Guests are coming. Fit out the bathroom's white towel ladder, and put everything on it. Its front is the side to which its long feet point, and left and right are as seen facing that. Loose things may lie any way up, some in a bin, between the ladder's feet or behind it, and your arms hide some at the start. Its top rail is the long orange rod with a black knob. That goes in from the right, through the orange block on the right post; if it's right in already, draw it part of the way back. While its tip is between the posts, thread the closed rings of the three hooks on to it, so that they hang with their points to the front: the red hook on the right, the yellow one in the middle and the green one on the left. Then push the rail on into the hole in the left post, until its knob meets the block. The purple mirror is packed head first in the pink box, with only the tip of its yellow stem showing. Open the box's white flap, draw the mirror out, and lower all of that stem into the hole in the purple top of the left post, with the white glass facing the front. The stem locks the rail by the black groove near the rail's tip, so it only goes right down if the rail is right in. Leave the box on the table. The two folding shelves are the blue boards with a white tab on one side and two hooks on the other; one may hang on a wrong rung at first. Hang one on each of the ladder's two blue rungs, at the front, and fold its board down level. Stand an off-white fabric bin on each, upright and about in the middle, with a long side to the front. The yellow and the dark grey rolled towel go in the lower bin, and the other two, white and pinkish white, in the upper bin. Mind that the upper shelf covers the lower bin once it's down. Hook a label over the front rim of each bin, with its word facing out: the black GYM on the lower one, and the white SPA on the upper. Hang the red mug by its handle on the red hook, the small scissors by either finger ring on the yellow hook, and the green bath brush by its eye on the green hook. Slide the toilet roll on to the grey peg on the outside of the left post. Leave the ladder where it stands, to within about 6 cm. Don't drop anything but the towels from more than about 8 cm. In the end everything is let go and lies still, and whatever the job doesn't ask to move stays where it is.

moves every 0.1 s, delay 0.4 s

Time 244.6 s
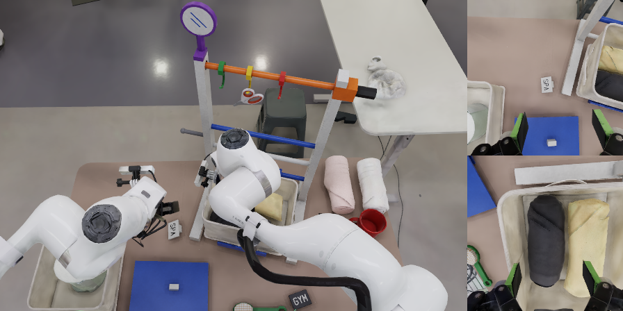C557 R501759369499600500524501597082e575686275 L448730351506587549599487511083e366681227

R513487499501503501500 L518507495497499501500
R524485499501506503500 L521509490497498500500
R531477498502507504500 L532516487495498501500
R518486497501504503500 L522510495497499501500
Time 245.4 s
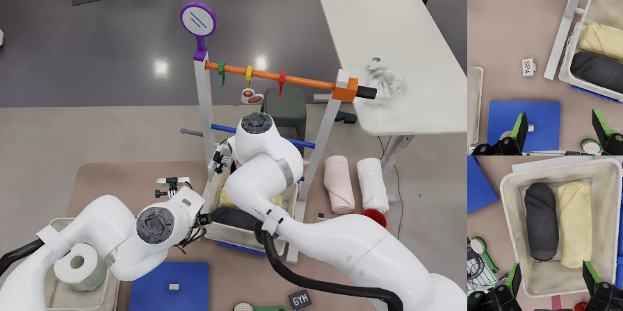C557 R511742369496600502531500595082e583682270 L468740344504592540598489515083e378677235

R518492497502504503500 L519508493497499501500
R522490498502506503500 L521509490496499500500
R533482495503507504500 L531515487495499501500
R523487495502504503500 L522511493497499501500
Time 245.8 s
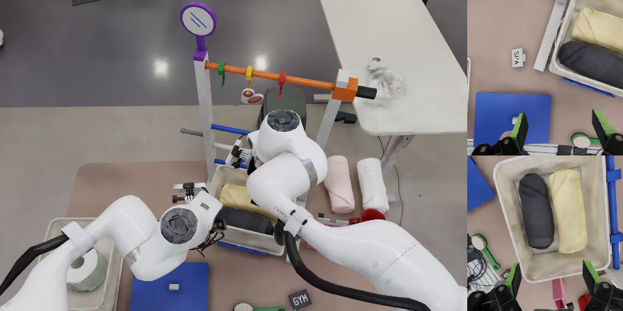C557 R521737368492600504539500592082e590679264 L477745341503594535598491517083e385675239

R519492496502504502500 L519508493497499500500
R524491498502506503500 L522510489496498500500
R533484495503507504500 L530516486495498501500
R523488494502504503500 L523511492497499501500
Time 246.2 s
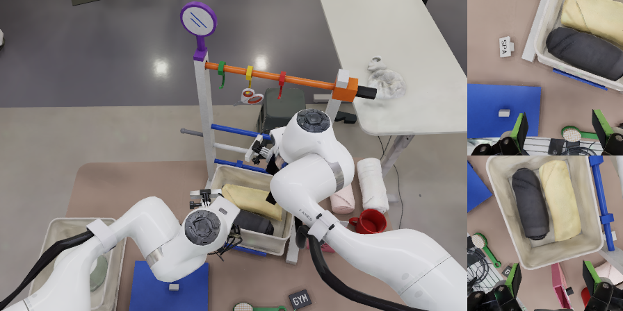C557 R531731366487599508546499589082e598677258 L487750337502595530598492518083e391674244

R519492495502504502500 L519508493497499500500
R524490497503507503500 L521509489497499500500
R533484494504508504500 L530516486496499501500
R522489493503504503500 L522511491497499500500
